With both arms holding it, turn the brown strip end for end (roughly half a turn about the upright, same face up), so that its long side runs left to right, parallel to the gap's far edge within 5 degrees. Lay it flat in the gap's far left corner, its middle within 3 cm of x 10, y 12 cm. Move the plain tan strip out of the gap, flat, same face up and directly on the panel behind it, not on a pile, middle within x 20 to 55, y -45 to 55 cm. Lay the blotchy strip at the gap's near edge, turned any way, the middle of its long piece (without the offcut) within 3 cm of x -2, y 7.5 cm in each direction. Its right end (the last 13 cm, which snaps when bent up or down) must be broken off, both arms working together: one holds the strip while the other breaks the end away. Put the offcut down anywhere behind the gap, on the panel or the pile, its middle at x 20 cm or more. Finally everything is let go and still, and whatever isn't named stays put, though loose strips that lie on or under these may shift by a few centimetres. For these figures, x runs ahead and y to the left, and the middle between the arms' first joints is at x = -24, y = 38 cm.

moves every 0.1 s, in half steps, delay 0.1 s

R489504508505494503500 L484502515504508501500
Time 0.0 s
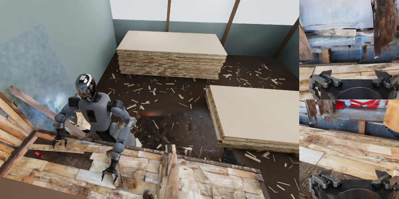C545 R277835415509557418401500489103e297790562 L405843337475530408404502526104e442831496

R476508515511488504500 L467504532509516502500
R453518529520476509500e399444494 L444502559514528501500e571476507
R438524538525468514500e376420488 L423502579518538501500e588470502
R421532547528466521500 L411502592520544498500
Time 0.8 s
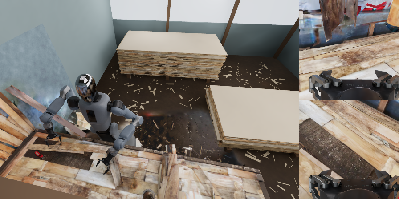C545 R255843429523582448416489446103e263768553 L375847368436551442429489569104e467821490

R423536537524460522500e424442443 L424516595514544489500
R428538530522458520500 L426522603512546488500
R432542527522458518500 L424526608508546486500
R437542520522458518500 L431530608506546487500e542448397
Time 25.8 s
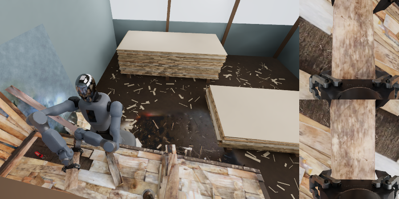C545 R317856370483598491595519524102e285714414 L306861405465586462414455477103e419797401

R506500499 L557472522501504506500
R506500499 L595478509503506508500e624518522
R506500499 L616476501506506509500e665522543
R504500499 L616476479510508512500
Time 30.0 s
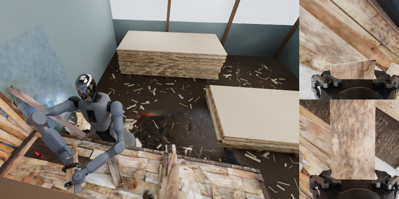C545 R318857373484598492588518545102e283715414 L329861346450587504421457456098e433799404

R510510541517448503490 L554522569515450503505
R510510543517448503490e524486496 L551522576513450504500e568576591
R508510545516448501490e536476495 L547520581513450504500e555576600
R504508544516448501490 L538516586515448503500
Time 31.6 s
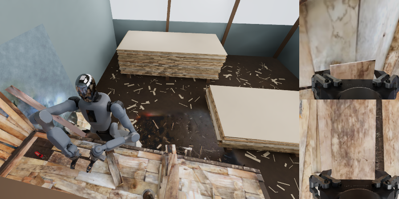C545 R321860389484599503523500597102e296709413 L348869381454587483485473405098e457823444

L568512483500498498505
L588516482e543494547
R493506507499500496490 L600498490e548490552
R484514513497500492490 L596480503
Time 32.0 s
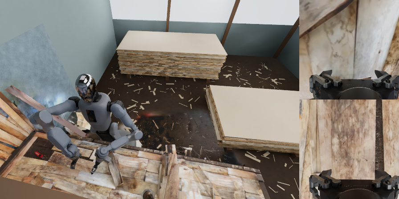C545 R321861390484599503522501598102e294709413 L364870378455587482485473405103e464821449

R465528529496500489490 L570472505
R454538539493500485490 L546478506
R448548546495502483490 L520490507
R452552548495500483490 L509500502e498504511
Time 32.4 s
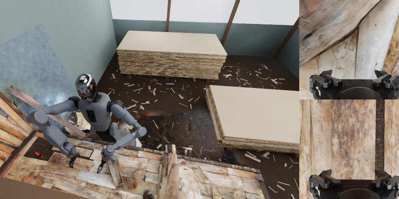C545 R312868395495600498522503598102e284712415 L374865378455587482486473405103e471818454

R467548532496500489490 L501504506e492508510
R485542519 L499504504
R498526502 L498502502
R497514496 L498502502
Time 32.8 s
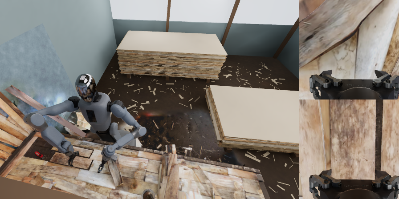C545 R308876400500600497522503598102e277718417 L375865378455587482485473405103e471818455

R499506494498500500514 L498502502
R499506494 L500502502
R501506494
R501504494
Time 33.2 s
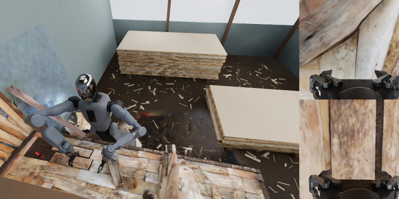C545 R308878400499600496522504598104e277719416 L374865379455587482485473405103e471819455

R501504496
R501504496
R501504496
R501504496
R501504496
R501504496
R501504496
R501504496
R501504496
R501504496
R501504496
R501504496
R501504496
R499482496
R499462496
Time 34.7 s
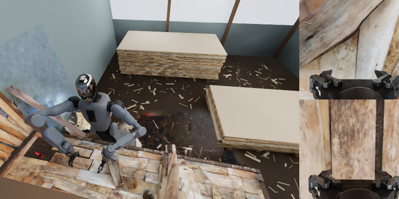C545 R308877400499600496521504598104e276716418 L375866379455587482485473405103e471819455

R480430502
R459412508
R457426508
R467448506
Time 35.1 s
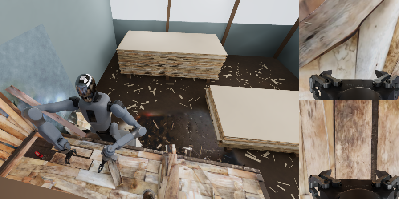C545 R302862401499600496521504598104e274707424 L375866379455587482485473405103e471819455

R483474505
R493490497
hold
hold
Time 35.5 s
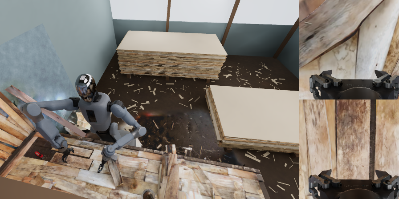C545 R299859402499600496521504598104e272702429 L375866379455587482485473405103e471819455

hold
hold
hold
hold
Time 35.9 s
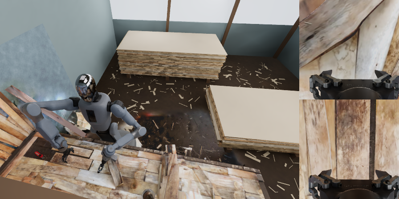C545 R300859402499600496522504598104e272702429 L375866379455587482485473405103e471819455

hold
hold
hold
hold
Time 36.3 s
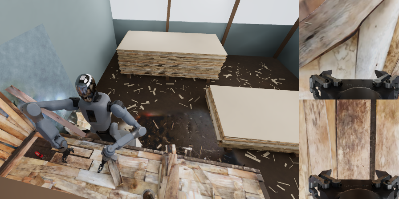C545 R299859402499600496522504598104e272702429 L375866379455587482485473405103e471819455

hold
hold
hold
hold
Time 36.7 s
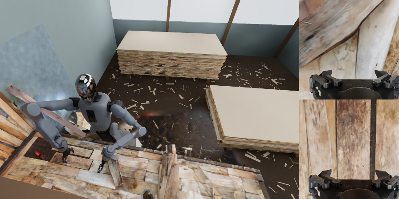C545 R299859402499600496522504598104e272702429 L375866379455587482485473405103e471819455

done
